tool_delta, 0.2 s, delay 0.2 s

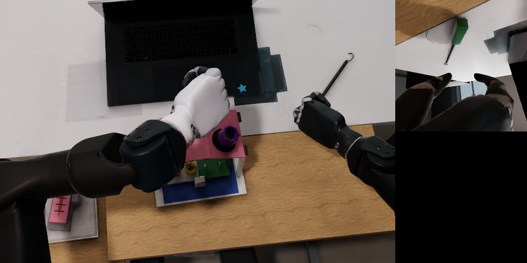R 253 1013 455, 19 68 71, -93 -10 34, 32, tips 10 91 162, 11 146 178, -5 100 117, -19 108 113, -38 117 111. L -7 785 377, -33 76 57, 92 11 38, 36, tips 10 100 159, 11 159 162, 26 112 111, 34 109 111, 57 108 108. Camera 1117, 0 93 37, 100 0 0

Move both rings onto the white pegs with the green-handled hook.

R499494515505495493505t500500500i500499500 L504498498500502500464t500500500i500500500
